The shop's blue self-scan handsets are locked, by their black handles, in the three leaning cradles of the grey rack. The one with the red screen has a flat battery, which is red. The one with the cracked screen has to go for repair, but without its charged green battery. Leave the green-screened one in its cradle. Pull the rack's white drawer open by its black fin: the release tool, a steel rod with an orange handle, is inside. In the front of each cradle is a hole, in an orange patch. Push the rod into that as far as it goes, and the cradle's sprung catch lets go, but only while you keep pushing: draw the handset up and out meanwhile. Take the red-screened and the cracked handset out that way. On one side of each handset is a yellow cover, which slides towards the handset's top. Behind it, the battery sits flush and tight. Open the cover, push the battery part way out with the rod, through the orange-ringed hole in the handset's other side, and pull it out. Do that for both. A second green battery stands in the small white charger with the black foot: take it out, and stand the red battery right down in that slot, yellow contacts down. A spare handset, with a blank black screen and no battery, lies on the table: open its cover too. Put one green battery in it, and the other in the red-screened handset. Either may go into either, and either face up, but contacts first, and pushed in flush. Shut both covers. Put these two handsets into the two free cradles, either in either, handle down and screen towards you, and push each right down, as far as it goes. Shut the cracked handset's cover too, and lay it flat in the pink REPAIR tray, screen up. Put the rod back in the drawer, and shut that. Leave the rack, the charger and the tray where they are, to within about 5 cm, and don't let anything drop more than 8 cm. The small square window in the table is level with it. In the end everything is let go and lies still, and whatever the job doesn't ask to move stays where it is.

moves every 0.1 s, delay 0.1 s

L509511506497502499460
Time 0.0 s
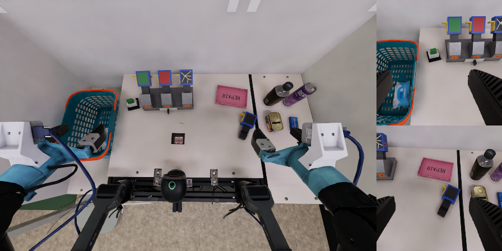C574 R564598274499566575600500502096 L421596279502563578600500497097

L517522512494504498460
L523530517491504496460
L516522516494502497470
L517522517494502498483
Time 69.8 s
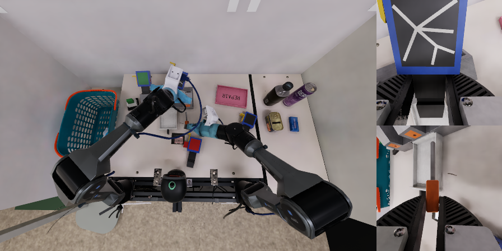C574 R497657293431566530570571505016 L485636331509579560593515466036

R495485459500486491490 L500505465495517498490
R496487463500488491490 L501504468496516498490
R496488465502488490490 L500505465497516498490
R496488465504488489490 L500506463497517497490
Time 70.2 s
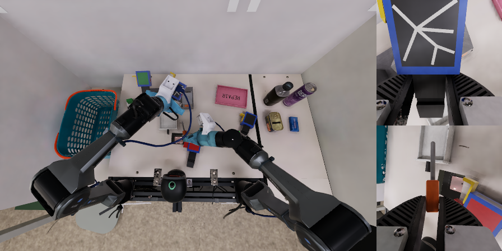C574 R495652278435574519576562518016 L480640319517584551584514448036

R497489470504490491490 L501504467497515496490
R498489473505490492490 L500505466498515495490
R497489474506490492490 L499505464499515494490
R497489475508491492490 L498506463500515494490
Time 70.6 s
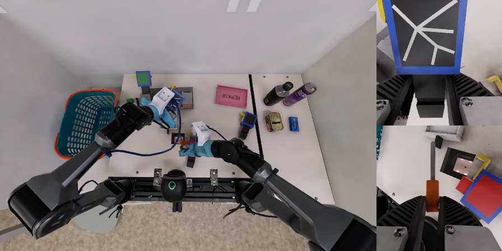C574 R493649267441580514579553531016 L475643307526587543574511434036

R496489474508491492490 L498507462501514494490
R497489475508491493490 L497507462502513494490
R497489477508491494490 L497506463502512493490
R498492487506495496490 L496506464503511493490
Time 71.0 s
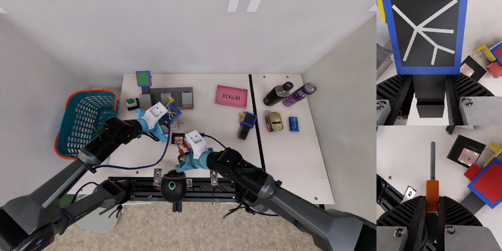C574 R492646258446583513579544544016 L471646296533586538565508424036

R498495496504498498490 L498505468504510493490
R499497502 L499504473504508493490
R498497502 L500503479503506493490
R498496502 L502500485503504494490
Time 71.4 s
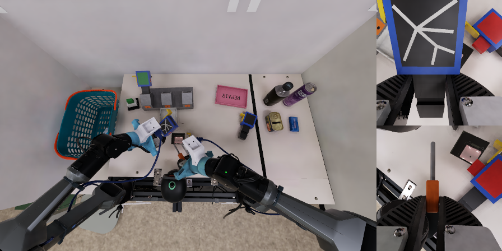C574 R492645255449585514578540548016 L467649285541584535555508417036

R498496501 L505498492502502495490
R498496500 L507497497501500496490
R496498503 L508496500501499496490
R495498507 L508496501500499496490
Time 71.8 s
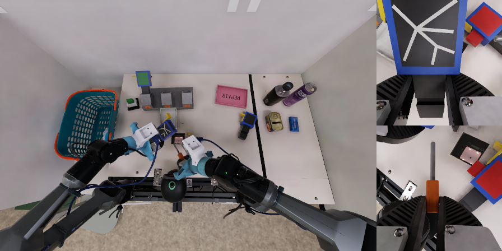C574 R492644256448584515578540548016 L466650282544583534552508415036

R495499509 L507497500500499496490
R496501507 L507497500500499496490
R496502507 L506497500500499497490
R496502507 L504498500
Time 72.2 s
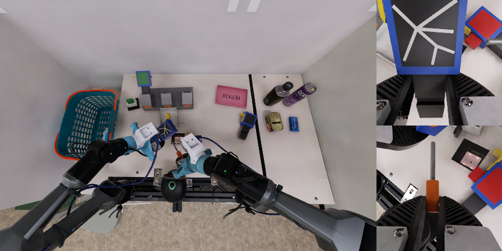C574 R490643258448584516578539549016 L467649282546582535553506415036

R495502508 L502499500
R495502507 L502500499
R497502505
R498502503
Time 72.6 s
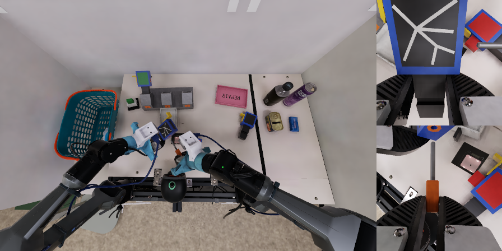C574 R489643260448584516578539549016 L468649282546582535553506416036

R499503502
R499503501
R499503501
R499503501
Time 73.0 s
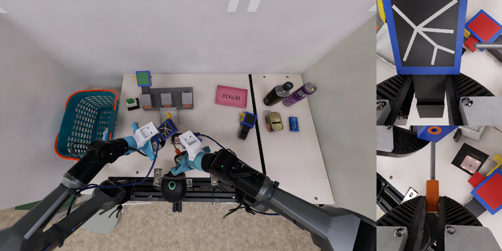C574 R489643260448584516578539549016 L468649282546582535553506416036

R499502501
hold
hold
hold
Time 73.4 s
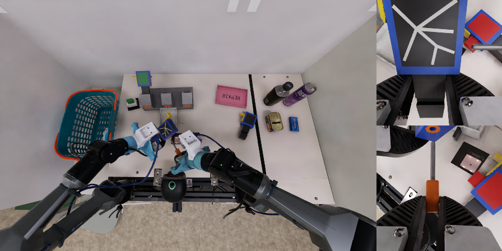C574 R489644260448584515578539549016 L468649282546582535553506416036

hold
L501501498
L501503495499502501490
L501504493
L501504493499503501490
L501503495
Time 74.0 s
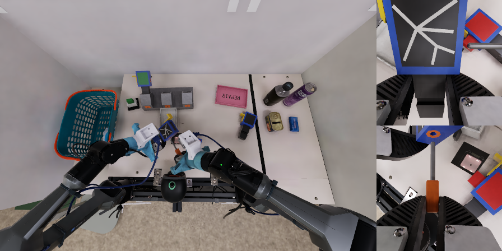C574 R489644260448584515578539549016 L468650281546582534553505415036

L500501497
L500500498
L500501498
L500501498
L500501498
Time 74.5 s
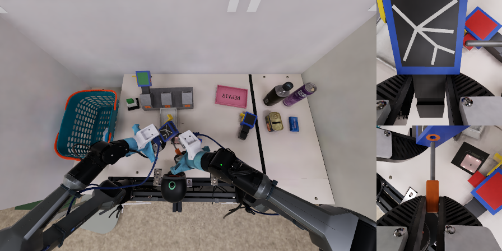C574 R489644260448584515578539549016 L468650280546582533552506415036

L500500498
hold
hold
hold
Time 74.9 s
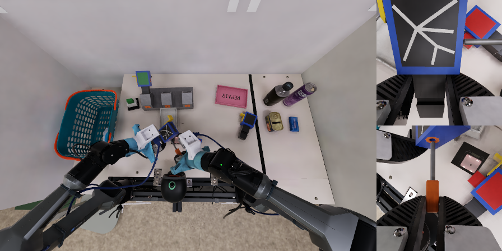C574 R489644260448584515578539549016 L468650280546582532551505414036

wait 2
L501500500
L502500499
L502499498500501500490
L503499498
L503500498500502500490
